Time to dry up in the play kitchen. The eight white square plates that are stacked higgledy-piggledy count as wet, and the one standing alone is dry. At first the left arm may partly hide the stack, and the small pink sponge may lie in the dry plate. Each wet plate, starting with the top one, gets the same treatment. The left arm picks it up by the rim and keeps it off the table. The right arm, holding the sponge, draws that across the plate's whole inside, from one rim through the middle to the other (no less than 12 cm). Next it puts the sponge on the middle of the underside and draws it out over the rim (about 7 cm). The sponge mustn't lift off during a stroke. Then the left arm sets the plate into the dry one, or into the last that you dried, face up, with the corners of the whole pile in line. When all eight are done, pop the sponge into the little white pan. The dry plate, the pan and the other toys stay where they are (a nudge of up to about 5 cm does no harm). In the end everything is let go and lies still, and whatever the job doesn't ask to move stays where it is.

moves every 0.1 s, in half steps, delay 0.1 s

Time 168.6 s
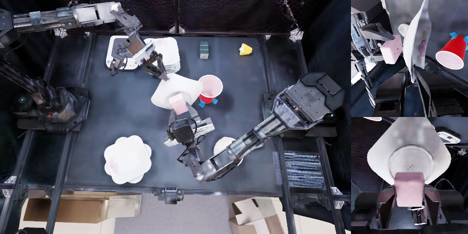C570 R500644315472510595409528470035 L491637332555564447502563578007

R498508499 L498494522493490502494
R498508499 L498494520496490501494
R498506499 L498494520496492501494
R500504500 L498496516496494501494
L499498510
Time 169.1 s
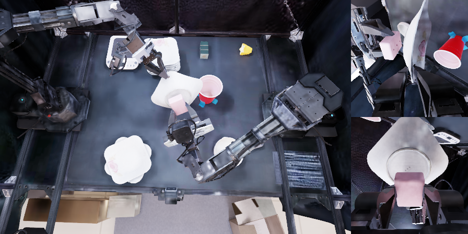C570 R500645315472510595409528470035 L491636334557563447500564577007

hold
hold
hold
R500504500503500503490
R500506500507498506490
R502512509513498512490
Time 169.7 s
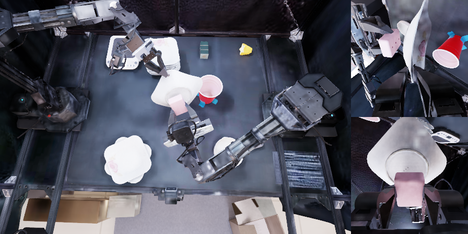C570 R500645315471509595408527470035 L491636334557563447499565576007

R504522516521496514490
R503526534518498509490
R497526547513500506490
R496520551506500502490
R496518545
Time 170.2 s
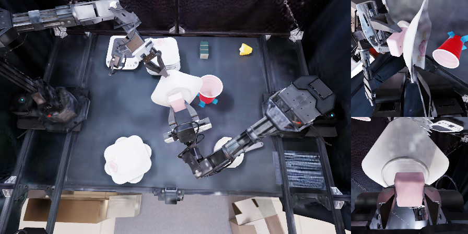C570 R499649320469497595407520470035 L491636334557563447499565576007

R502510528
R508504517
R520498516 L502498494
R532492519 L500500494
R542490520 L500498494
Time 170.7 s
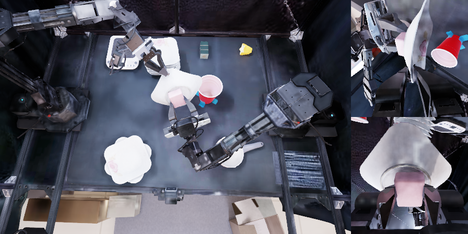C570 R499651324468496595407521470035 L491636336558563448498565576007

R546488519 L500498494
R548488520 L500498494
R550488521 L500498494
R550490523 L500500494
R550490521 L500500494
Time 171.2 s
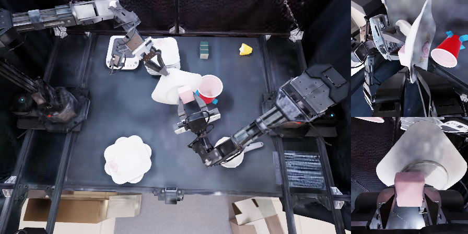C570 R507649327468496594407521469035 L491636336558563448498565576007

R550492529 L500500494
R548496537 L501500496
R545500548 L499500496
R545502554501504496490 L501500496
R542502558501506496490
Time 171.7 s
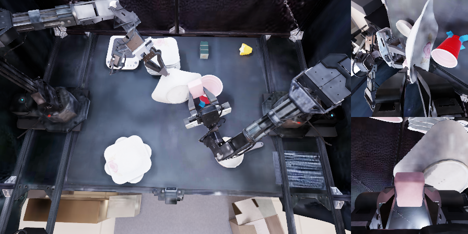C570 R515647332467496594407520468035 L491636335558563448498565576008

R540504555501506496490
R530502540
R522502525 L501498504
R518496497 L500500506
R519494476 L500498506503500497494
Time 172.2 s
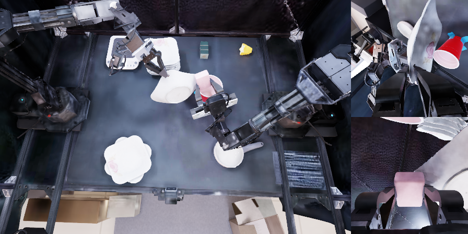C570 R521647339468496595407521470035 L491636334557563447499565576008

R531492442499504498490 L495498524518500488494
R540488410 L492498541531500480494
R544490402497500497490 L484498572559504467494
R546494413 L476500597580506458494
R534500445 L468500620600506456494
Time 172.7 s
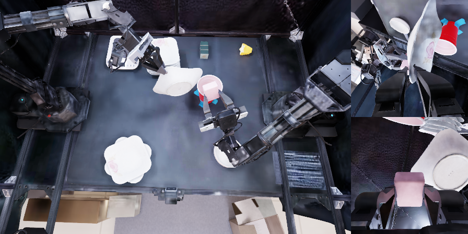C570 R527645325470497595406520471035 L490635339564565459513544589008

R523502469499502496490 L465500631608506458494
R512502487 L458502632616508466494
R506504493 L456502631619506476494
R504504495 L451500627623506485494
R504502495 L448500624627506493494
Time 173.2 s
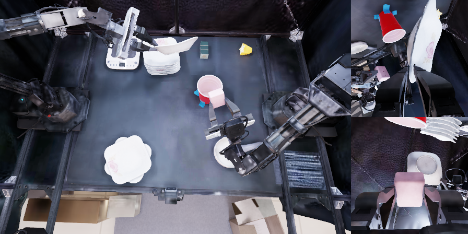C570 R531645321470498596406520471035 L482634363581558504526458587008

R504502495 L452514609612502501494
R504502495 L459528594598498507494
R502502494 L475566566565492512494
R501502496 L487598546540488513494
L490618526521488514494
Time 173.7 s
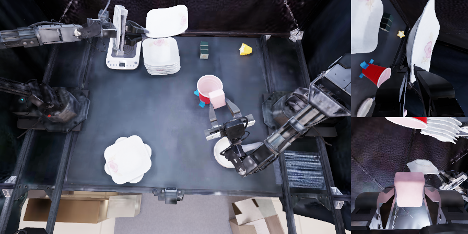C570 R531645320470498596407521471035 L475640381581543539527413541007

L491624510514490516494
L490596505511492513494
L490566505511494512494
L493536509510498509494
L495520509509500507494
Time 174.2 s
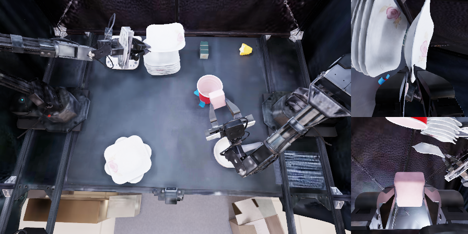C570 R531645320471498596407522472035 L473658382575546547530412538007

L496512507507502504494
L495512509507502504494
L497510510507502506494
L495510509507500506494
L496506507505500504494
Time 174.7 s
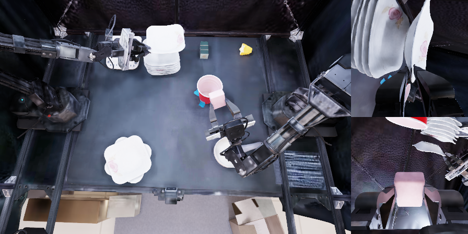C570 R531645320471498596407522472035 L473660381575547548532412536007

L498504506
L498504506
L499500504
L497500503
hold
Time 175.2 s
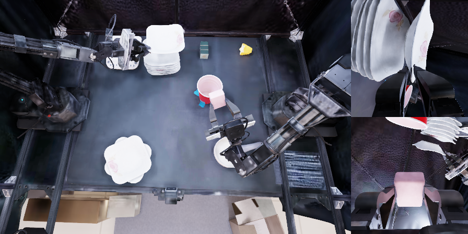C570 R531645320471498596407522472035 L473660382574547548533412535007

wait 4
L497514497498496506494
L493526494495492511494
L496532491490490512494
L501522488490494505494
L505516491493496502494
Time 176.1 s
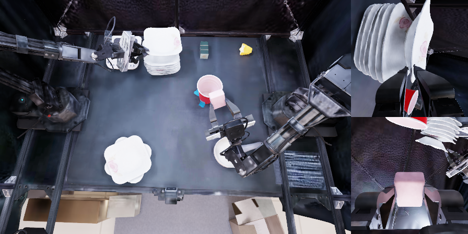C570 R531645320471498596407522472035 L470665383568552551537415538007

L509514492
L509516490498500501494
L507516491
L505512489498502501494
L505514491
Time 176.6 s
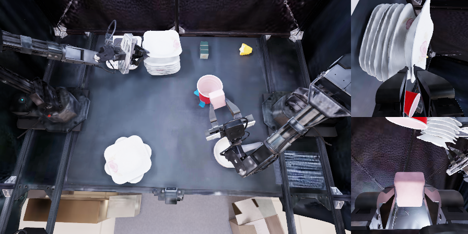C570 R531645320471498596407522472035 L470668383566554552536416540007

L505518491
L505514491499502502514
L503510490499502502513
L501510490498502501509
L501510490
